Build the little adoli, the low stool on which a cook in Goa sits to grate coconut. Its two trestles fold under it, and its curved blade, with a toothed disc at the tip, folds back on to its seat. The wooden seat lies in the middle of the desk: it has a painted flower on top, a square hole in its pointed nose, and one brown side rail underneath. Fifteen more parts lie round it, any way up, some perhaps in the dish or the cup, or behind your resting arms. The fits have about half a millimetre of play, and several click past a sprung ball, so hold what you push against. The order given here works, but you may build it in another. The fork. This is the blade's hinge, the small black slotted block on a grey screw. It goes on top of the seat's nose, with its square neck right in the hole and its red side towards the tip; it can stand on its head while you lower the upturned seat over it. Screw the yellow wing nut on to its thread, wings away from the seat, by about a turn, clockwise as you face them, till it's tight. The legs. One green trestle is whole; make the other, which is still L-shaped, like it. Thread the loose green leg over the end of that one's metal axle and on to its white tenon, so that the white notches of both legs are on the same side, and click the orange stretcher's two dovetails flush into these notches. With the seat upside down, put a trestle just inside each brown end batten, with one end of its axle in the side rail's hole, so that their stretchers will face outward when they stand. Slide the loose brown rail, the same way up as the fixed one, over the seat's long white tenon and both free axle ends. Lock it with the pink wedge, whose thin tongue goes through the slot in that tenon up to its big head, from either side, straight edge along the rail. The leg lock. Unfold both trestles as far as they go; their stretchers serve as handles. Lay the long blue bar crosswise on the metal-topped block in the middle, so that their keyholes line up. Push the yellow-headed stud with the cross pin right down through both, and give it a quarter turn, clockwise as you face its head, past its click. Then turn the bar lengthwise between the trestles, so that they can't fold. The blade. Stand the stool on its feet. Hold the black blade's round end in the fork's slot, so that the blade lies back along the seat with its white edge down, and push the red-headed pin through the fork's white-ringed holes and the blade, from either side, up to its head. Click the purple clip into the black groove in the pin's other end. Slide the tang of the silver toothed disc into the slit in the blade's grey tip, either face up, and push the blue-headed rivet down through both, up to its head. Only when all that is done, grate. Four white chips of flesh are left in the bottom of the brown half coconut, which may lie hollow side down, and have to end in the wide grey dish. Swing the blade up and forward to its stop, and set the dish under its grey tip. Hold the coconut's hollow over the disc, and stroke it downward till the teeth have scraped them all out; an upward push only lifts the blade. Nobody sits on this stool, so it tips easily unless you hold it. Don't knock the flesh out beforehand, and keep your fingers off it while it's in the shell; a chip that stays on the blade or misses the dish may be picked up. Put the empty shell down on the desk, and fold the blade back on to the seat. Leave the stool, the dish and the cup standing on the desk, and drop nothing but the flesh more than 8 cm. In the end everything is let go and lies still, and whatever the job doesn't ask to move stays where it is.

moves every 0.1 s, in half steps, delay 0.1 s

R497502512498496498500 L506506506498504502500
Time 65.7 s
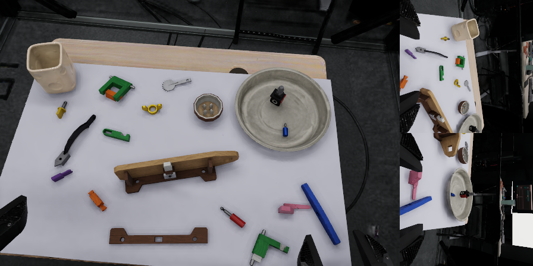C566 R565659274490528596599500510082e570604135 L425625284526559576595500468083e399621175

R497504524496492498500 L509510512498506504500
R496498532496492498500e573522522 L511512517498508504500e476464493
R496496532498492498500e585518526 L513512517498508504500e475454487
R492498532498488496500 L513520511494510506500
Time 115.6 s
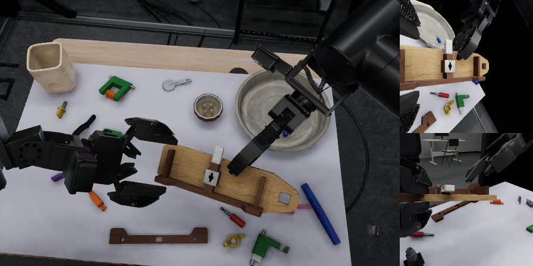C566 R518646295433550445531586540012e594592273 L493645296587549504477547415082e379583241

L516514499
L514514499
L514512499
L508508500
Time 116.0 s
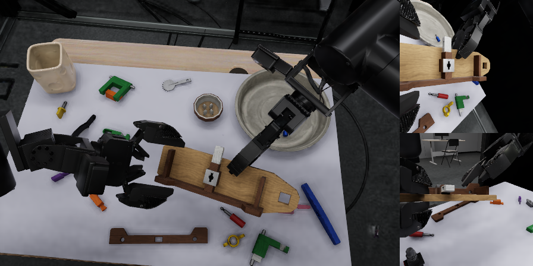C566 R518646295433550445531586540012e594592273 L497648296587549504477547415082e380583244

L506508502
L508508502
L510508501
L510508501
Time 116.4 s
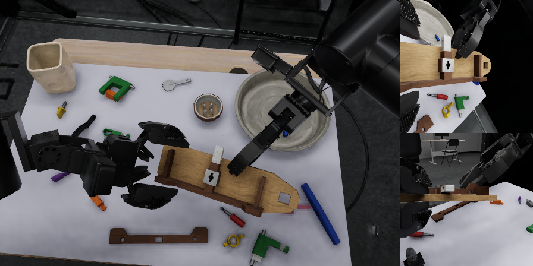C566 R518646295433550444531586540012e594592273 L498649296587549504477547415082e381583246

L508506500
L506506500
L504506502
L506506502
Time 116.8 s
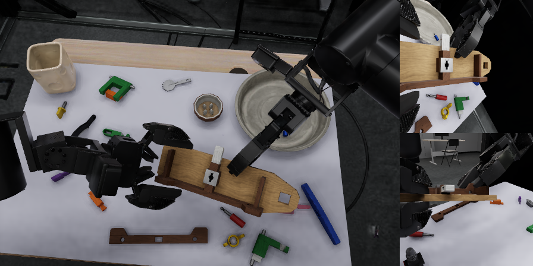C566 R518646295433550444531586540012e594592273 L500650296587549503477547415082e382584248

L506506502
L506506500
L506506500
L506506502
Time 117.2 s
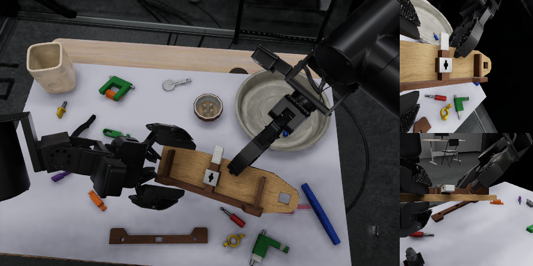C566 R518646295433550444531586540012e594592273 L501651296587549503477547415082e382584249

L506506502
L506506502
L506504500
L506504500
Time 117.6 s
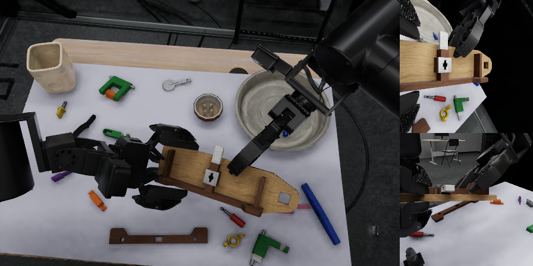C566 R518646295433550444531586540012e594592273 L503652296587549503477547415082e383584251

L504504500
hold
hold
hold
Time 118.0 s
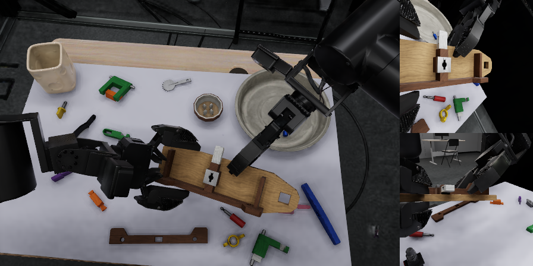C566 R518646295433550444531586540012e594592273 L503652296587549503477547415082e383584251

L498500502500500502460
L498500502500500502460
L500498500500500500460
L502498498500500500460
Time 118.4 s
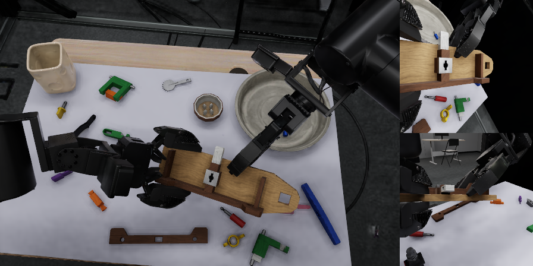C566 R518646295433550444532586539012e594592273 L503652296587550504477547415076e383584251

L502498498500500500460
L500498498500500500460
L500498498
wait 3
R500500500500500502516
R500500500500500500516
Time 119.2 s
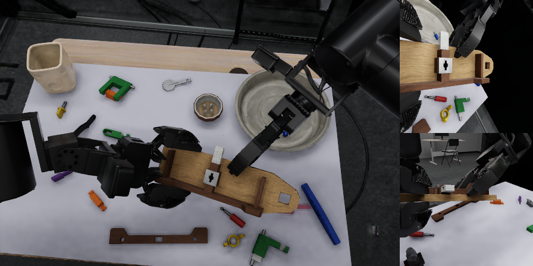C566 R518645295433550444531586540012e594592273 L503652296587550504477547415076e383584251

R502500498500500500514
R504506498500500498507
R504506500
R506508500
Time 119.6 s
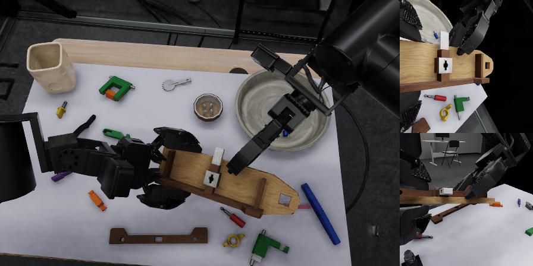C566 R517644295433549444530587540027e594591273 L503652296587550503476547415076e383584251

R506508500
R506508500
R506508500
R506508500
R519496513
R529484521
R529480525
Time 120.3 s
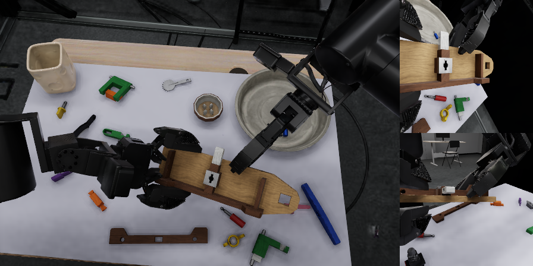C566 R519644296433549444530587539027e594590273 L503652296587550503477547415076e383584251

R517490515
R515494513e498468504
R515492513e498464504
R521494517
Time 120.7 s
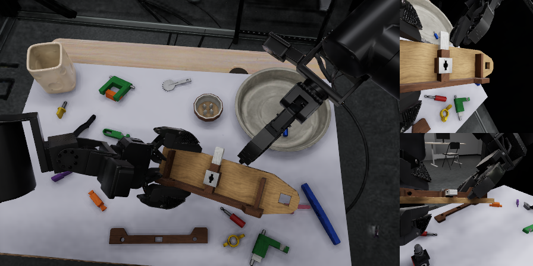C566 R523641300433549444530587540027e594584274 L503652296587550504477547415076e383584251

R513492511
R510494508
R510494508
R510494508e494474504
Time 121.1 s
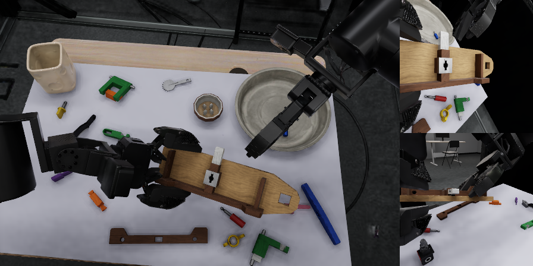C566 R526639301433549444531587539027e594581274 L503652296587550504477547415076e383584251

R508494508e494472504
R510500508
hold
hold
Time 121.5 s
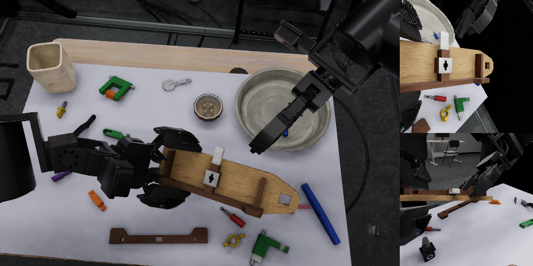C566 R527639302433549444531586540027e593578274 L503652296587550504477547415076e383584251

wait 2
R500502498506488502500 L490506505490494505490
R500502496512478507500 L482512509479490511490
R500502496510478506500 L481510511483490511490
R502504496510478506500 L481508511483490513490
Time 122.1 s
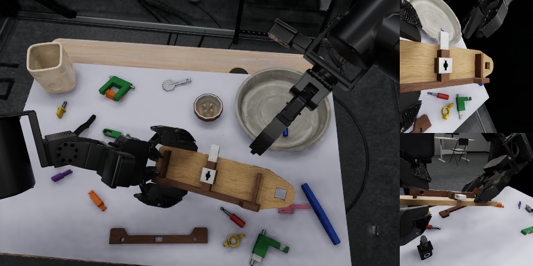C566 R527639302438550440523585547027e592577275 L500654298584555503479537409076e383583251

R502504498512476507500 L478512509479488515490
R502502498512480505500 L482508509481490511490
R500504498512480505500 L482508507481490511490
R502504496512476507500e490484503 L477512511479488515490
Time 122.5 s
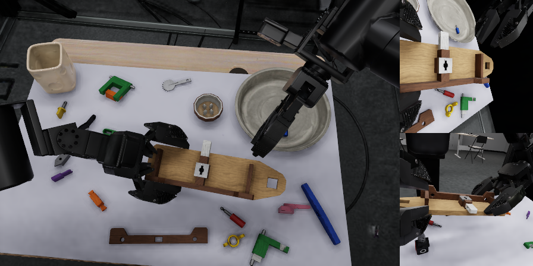C566 R527639302445553435511581557027e590576276 L496656299578562501484521403076e384581252

R500504496510478506500e488482503 L481510511483490513490
R506504498512478505500 L484508509483492511490
R504502498512478507500 L482510509481492511490
R500502498510478506500 L481510511483490511490
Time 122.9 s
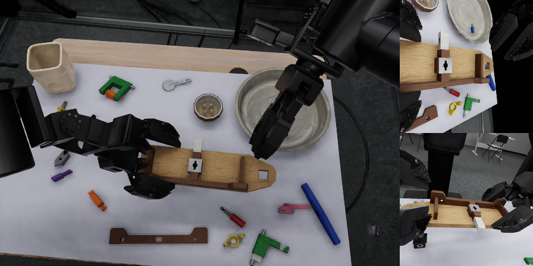C566 R528640301453556432498577564027e589574276 L492658301573568498490508401076e385579253

R500502498510480504500 L488514507490494507490
R502504498508484504500 L494516502496498504490
R502502498508486504500 L496520498
R500502498508486504500e492482502 L498520496496500504490
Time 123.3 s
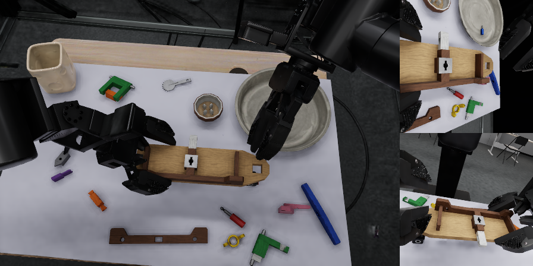C566 R528640301461559430486572568027e588574277 L490661302570571497494502400076e386578255

R500502498506488502500e490480501 L498518498
R506504500510480502500 L498510498
R506506498516472509500 L496506496
R502504496517468511500 L498502496
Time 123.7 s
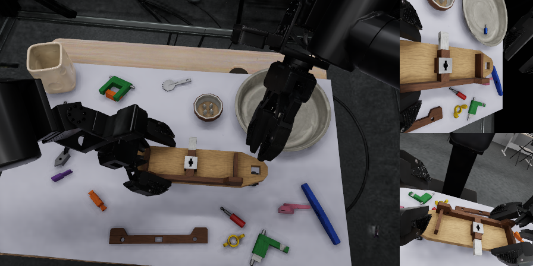C566 R528641301467562429475567570027e586572277 L490663303570572496494501400076e386579256

R500502498517468511500 L498502496
R500502498516466509500e492484502 L498502496
R500502496516466509500e492482502 L500502498
R504504498518466509500 L500502498
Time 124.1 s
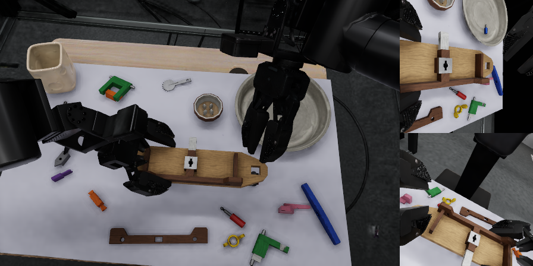C566 R529641300479569430453556569027e586570277 L490663303569572496494500400076e386579256

R504504498517468511500 L500502498
R502504498517468511500
R500504498517466511500
R500502498517466511500e496480498
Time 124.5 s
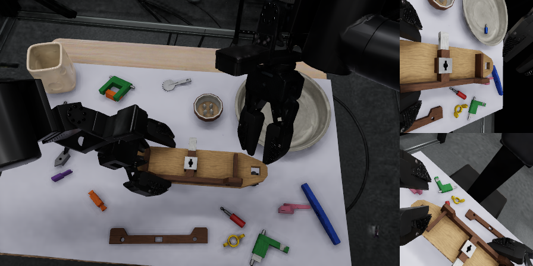C566 R530643300491576436434543561027e586568276 L490663302569572496494500400076e387579256

R500502498517468511500e496476498
R504502498516468509500
R502504498516466509500
R500504498518466509500
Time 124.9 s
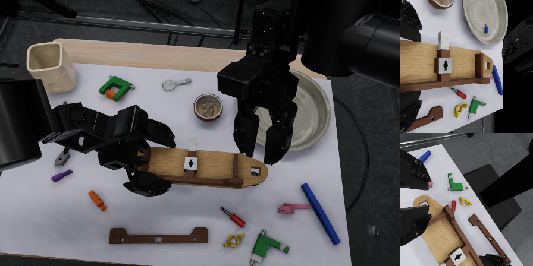C566 R530643300500583445418531548027e586565276 L490663302569572496494500400076e387579256

R500502498517466511500
R500502498515468511500
R500502498515468511500e502474494
R498502496517466511500e502472492
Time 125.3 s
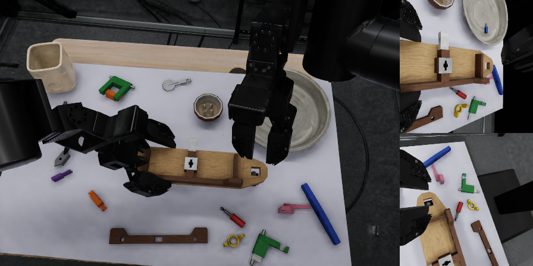C566 R530644300505590457405518527027e588564275 L490663302569572496493500400076e387579256

R504502498518466509500
R502504496515466511500
R500502498517468511500
R498500496517468511500
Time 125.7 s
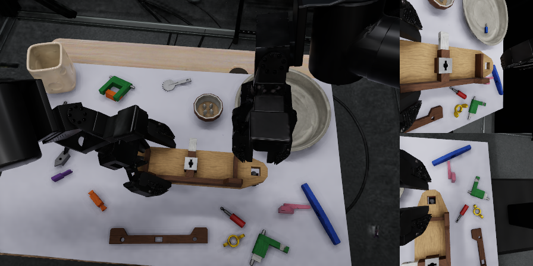C566 R531645300508595470401510507027e589561274 L490663302569572496493500400076e387579256

R498500496515466511500
R498502496515466511500
R498502496515466511500
R496502494515466511500
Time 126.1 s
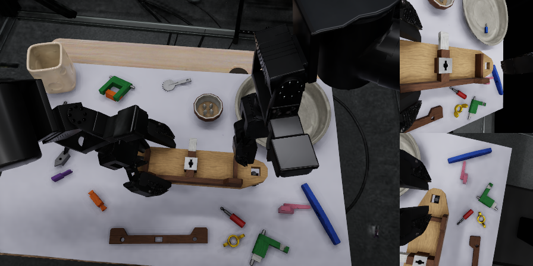C566 R531646300507598484401504484027e593560272 L490663302569572496493500400076e387579256

R496502496515468511500
R496502494515468511500
R496502494515466511500
R496500494508480506500
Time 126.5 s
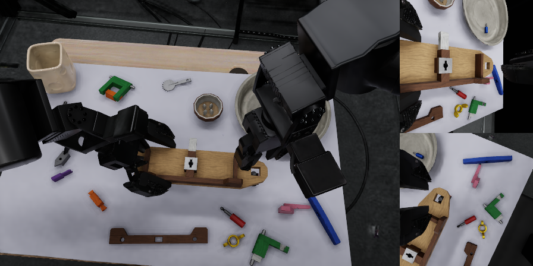C566 R531646300502600498408501461027e597561270 L490663302569572496494500400076e387579256

R496500494502494504500e508512498
R498500498e506512500
hold
hold
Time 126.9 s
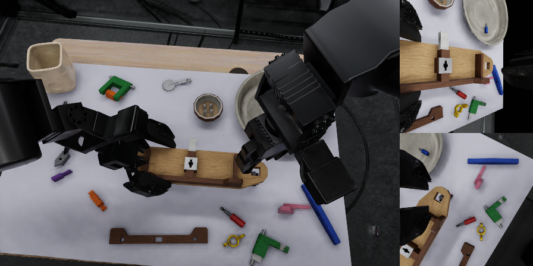C566 R531646300500600500410500456027e599563269 L490663302569572496494500400076e387579256

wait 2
L498504500
L498506500
L500508500
L502506500
